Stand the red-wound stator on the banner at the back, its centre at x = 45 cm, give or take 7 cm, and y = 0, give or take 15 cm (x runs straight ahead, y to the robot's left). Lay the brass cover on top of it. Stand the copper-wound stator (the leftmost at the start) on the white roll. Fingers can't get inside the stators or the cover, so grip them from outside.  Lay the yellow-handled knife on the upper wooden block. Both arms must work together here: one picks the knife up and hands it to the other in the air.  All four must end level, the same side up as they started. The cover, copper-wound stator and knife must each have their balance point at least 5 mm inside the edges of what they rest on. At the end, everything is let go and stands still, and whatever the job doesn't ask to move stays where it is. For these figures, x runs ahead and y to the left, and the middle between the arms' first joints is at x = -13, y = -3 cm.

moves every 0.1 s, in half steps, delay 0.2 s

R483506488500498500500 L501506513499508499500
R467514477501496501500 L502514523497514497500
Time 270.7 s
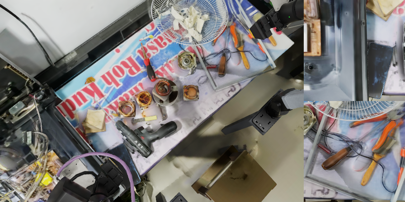C575 R595667362471590532574500567093 L465667239467589532571502570093

R447524462503494503500 L503522538494524494500
R439524456506496506500 L505528551493532493500
R440512461510500507500 L505528554493536493500
R440508463511504509500 L506524555496536496500
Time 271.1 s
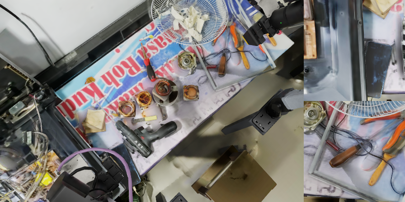C575 R590671358471591528571501571093 L465668241469590532573502568093

R437510466513504510500 L506518555497538497500
R436516465511504509500 L507516560499540499500
R455506479511508509500 L503508547500530500500
R454504481511508512500 L502506548500530500500
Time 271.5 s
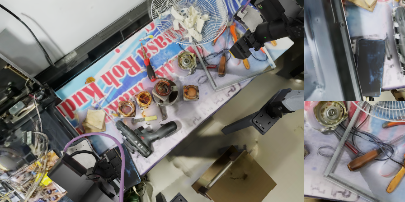C575 R578676348468591527565500576093 L467676248480593530584501554093

R448508478511508512500 L505504551500532500500
R436516465510502510500 L504510559499538499500
R451508478508504509500 L506508547499532499500
R448512483508506509500 L508508545499532499500
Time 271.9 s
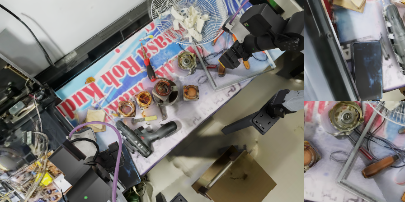C575 R569679342465589528563500577093 L467679255486595529591501542093

R441520479507506507500 L509508547499534499500
R429528466508502506500 L509512555496538499500
R445522478506504506500 L510512543497530497500
R445520481507506507500 L512514541496530496500
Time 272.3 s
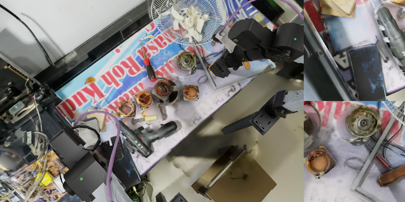C575 R561682335462588529561500579093 L467682261490596527596501528093

R440518478508504509500 L513514543494532497500
R427526465508500509500 L513518551493536496500
R444522476507502507500 L516516537493530496500
R445520478507504507500 L516516531492530494500
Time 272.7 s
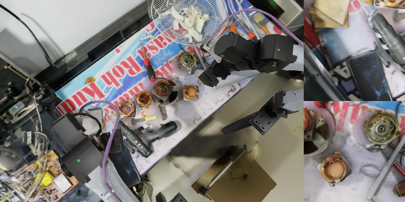C575 R552686329460587529558500581093 L467686268494596526599502515093

R440518475507504507500 L516514531493532496500
R430522465507502507500 L516516537490534496500
R423526463507500510500 L521522530489532494500
R421518467508502514500 L521520522489526494500
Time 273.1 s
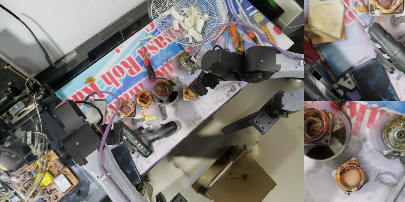C575 R544691323459587529556499583093 L466689275497597524600503502093

R430504479507502516500 L520512509489520494500
R438508485507504516500 L516504502492514494500
R445506492507504516500 L514500495493510496500
R449508493505504514500 L516502490493508496500
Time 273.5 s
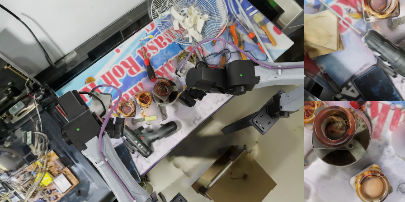C575 R536698316459587528553498585093 L467692280500598522600502491093

R460506496505504511500 L516502490493506496500
R470510501505506509500 L514502492493506496500
R476510501505506509500 L514502492494506494500
R479514501504506507500 L514502492494506494500
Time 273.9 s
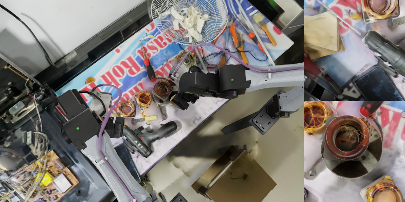C575 R530701315456585528552499585093 L467692280500598522599503490093

R483520500504504504500 L516502490493506496500
R487522501504504501500 L514502492494506494500
R490522501504504501500 L514502492494506494500
R490522501504504501500 L516502490494506494500
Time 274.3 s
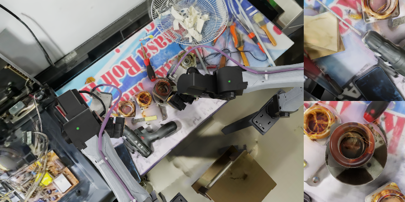C575 R528702314454584529553500585093 L467692280500598522599503490093

R491522503504504501500 L514502492494506494500
R491518503504504501500 L514502492494504494500
R494514503504504501500 L516502490494504494500
R494510503504504501500 L516502490494504494500
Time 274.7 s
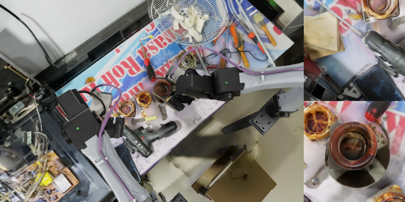C575 R527704314454584528553500585093 L467692280500598522599503489093

R496508501504504501500 L514502492493504493500
R496508501504504501500 L514502492493504493500
R497508503504504501500 L514502492494504494500
R497508503504504501500 L514502492494504494500
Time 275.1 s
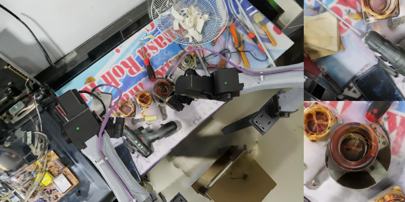C575 R527705314454584528553500585093 L467692280500598521599503489093

R497508503504504501500 L514502492494504494500
R497508503504504501500 L514502492494504494500
R497508503504504501500 L514502492494504494500
R497508503506504500500 L514502492494504494500
R497508503506504500500 L513502493494504494500
R497506503504504501500 L510502496496504496500
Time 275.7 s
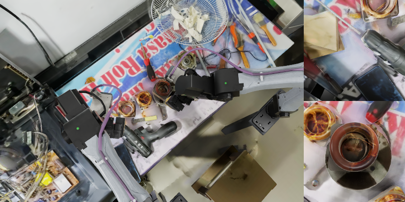C575 R527705314453584529553500585093 L468692280500598521599502489093

R497506503 L507500499
R499508501 L506500500
R499508501 L504500501
R497508503 L503500503
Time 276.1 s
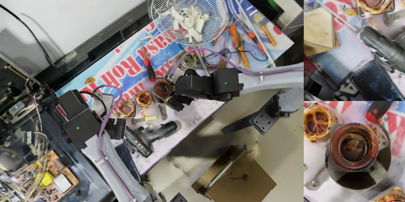C575 R527705314453584529553500585093 L469692279502598519599501488093

R497504503 L504500504
R496504501 L504500504
R497504503 L503502503
R497504503 L503502503
R496504501
R496504501
R497504503
R496504501
R496504501
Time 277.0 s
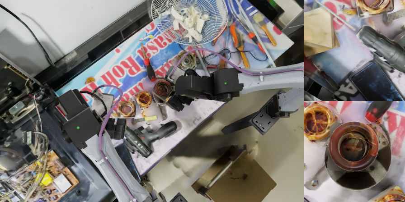C575 R527705314454584529553500585093 L469692279502598519599500488093

R497504503
R497504503
R496504501
R496504501
R483516511
R467528521504504501500
R450544534504504501500
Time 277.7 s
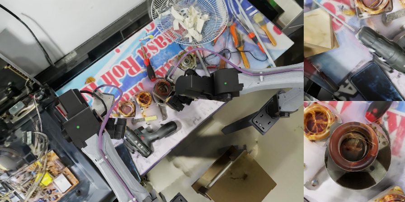C575 R527705314454584529553500585093 L469692279502598519599500487093

R440546538504504501500
R443526538504504507500
R449516527503502511500
R459512518503500511500
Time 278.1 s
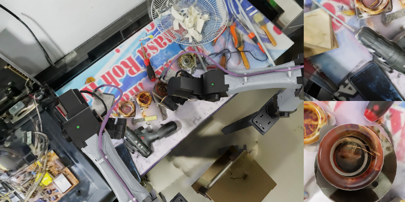C575 R523715317458586530554497584093 L469692279503598519599500487093

R464516512503498511500
R474522511501500507500
R481524510501500507500
R490528510
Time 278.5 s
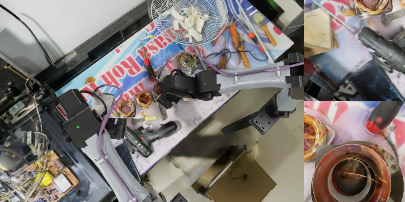C575 R518718319456584531554498584093 L469692279503598519599500487093

R494534508
R496530507
R496528507
R496528507
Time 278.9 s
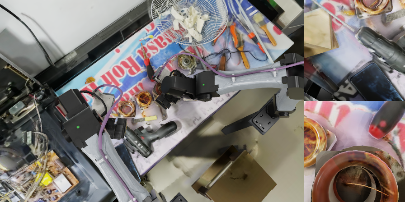C575 R517720320454583531555499584093 L469692279503598519599500487093

R496526507
R497524506
R498518507
R498514507501500499460
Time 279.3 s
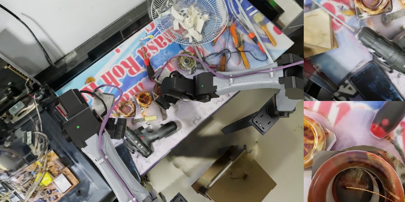C575 R517723320453583531555499584093 L469692279503598519599500487093

R498514507501500499460
R498514507501500499478
R500514506500500497487
R498514507500500497486
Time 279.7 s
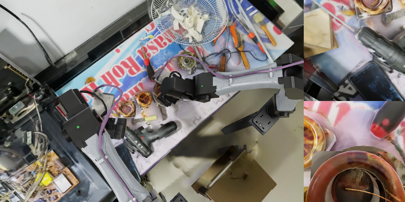C575 R517723320453583531555500584065 L469692279503598519599500487093

R498514507501500499486
R500514506
R500514506
R498514507
R498514507
R500514506
R498514507
R498514507
R498514507
R498514507
R500514506
R500514506
R500492506
R500472506
R494444508
R488414511
R483406514501502501490
R454410527503508509490
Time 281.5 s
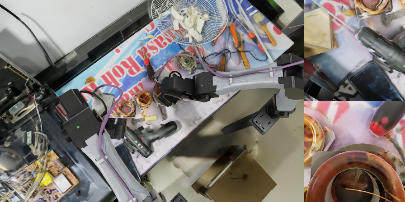C575 R518722320456584530554498584065 L469692279503598519599500487093

R433426540504512513490
R421440548504514513490
R418450554504518513490
R418448556505518514490
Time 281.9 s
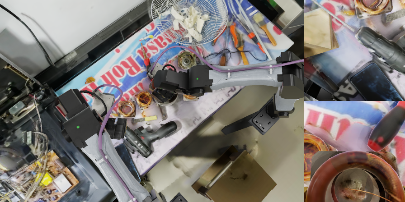C575 R511716323458585531556498583065 L469692279503598519599500487093

R414444558505520517490
R438442545507518516490
R440442547508518517490
R437442550510520516490
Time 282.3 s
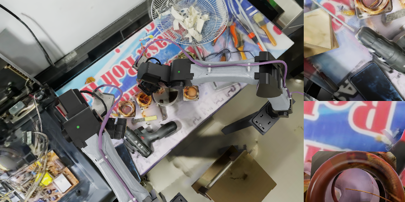C575 R499717330459585533560498580065 L469692279503598519599500487093

R420442558510522519490
R441442551510520519490
R451456547510518519490
R451464544511518520490
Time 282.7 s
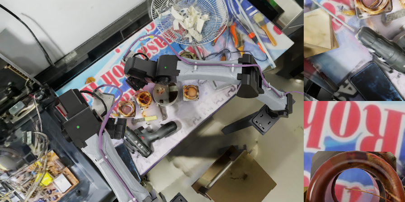C575 R488718335458584535564500577065 L469692279503598519599500487093

R444460540512516524490
R454468533511514523490
R468470528511512520490
R475464526510512519490
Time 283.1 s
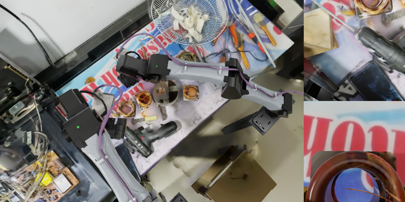C575 R481723338457582537566501575065 L469692279503598519599500487093

R475460526510512519490
R477456525511512520490
R477454525511510520490
R477452525510510519490
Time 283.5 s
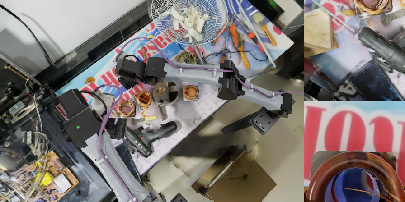C575 R481730338460584536566499575065 L469692279503598519599500487093

R478456524510510519490
R480462522508510517490
R481468524508510514490
R483476522508510514490
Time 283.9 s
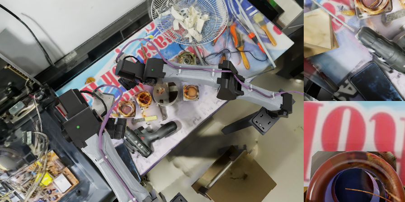C575 R481732338461584536566499575065 L469692279503598519599500487093

R483486522508510511490
R485492522507510510490
R488498520507510507490
R491496520506510506529
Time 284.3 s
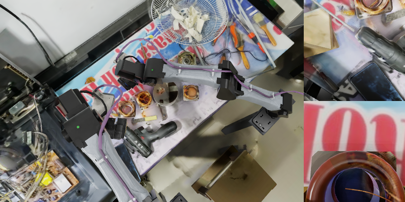C575 R480732339460584537567499575065 L469692279503598519599500487093

R491496520507510504529
R494494517506508506520
R498490516506508503500
R503490514506508503500
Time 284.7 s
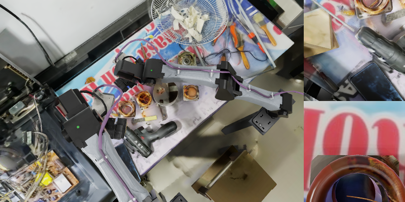C575 R479733339459583538567500574093 L469692279503598519599500487093

R503486514506508503500
R510468507504508501500
R517448500504508501500
R526422492504508501500
R534396484504508501500
R537366478504508504500
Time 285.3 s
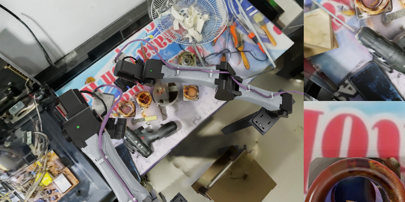C575 R479734340460583538568499574093 L469692279503598519599500487093

R556362483504516507500
R575378486504522504500
R582402490504526501500
R582422502504534504500
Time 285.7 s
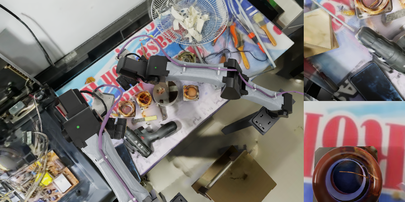C575 R484723338461583539570499571093 L469692279503598519599500487093

R590442510504540504500
R590454513504540504500
R587448519504542507500 L507506513499500501500
R584440524505546511500 L512514524497500503500
